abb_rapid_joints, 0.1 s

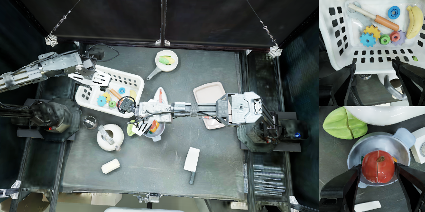R joints -1 35 -23 0 78 27, -3 38 78, 0 -2 -100, 89 -46 1, 51. L joints 29 -20 31 0 79 -51, 114 262 172, 0 1 -100, -19 -98 -1, 60. Camera -164 -11 962, 26 1 -97, 5 -100 0
T_ROB_R: MoveAbsJ [-0.9,35.1,-22.9,0.4,77.7,27.5], vmax, fine, tool0;
T_ROB_R: g_MoveTo 51.1;
T_ROB_L: MoveAbsJ [29.3,-19.6,31.5,0.4,78.6,-50.9], vmax, fine, tool0;
T_ROB_L: g_MoveTo 59.8;

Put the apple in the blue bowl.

T_ROB_R: MoveAbsJ [-1.7,35.5,-22.5,0.4,75.8,26.7], vmax, fine, tool0;
T_ROB_R: g_MoveTo 44.3;
T_ROB_L: g_MoveTo 60.2;
